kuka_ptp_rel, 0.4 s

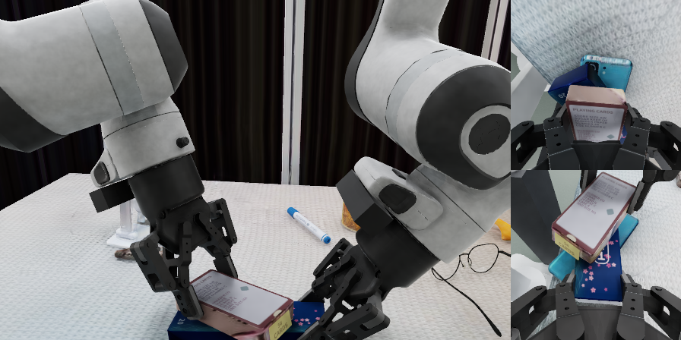R joints -2 6 23 -163 93 143 151, 264 -43 34, -6 66 -75, 99 11 2, 44. L joints -11 -5 -15 -165 -57 148 -84, 268 71 63, -17 -39 -90, 91 -41 0, 58. Camera -101 -28 333, 94 12 -31, 13 -99 0

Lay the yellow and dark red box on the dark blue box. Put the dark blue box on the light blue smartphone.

R: GRIP(4.2)
L: PTP_REL {A1 0.04, A2 -0.22, A3 0.07, A4 -0.10, A5 0.18, A6 -0.15, A7 -0.08}
L: GRIP(18.4)
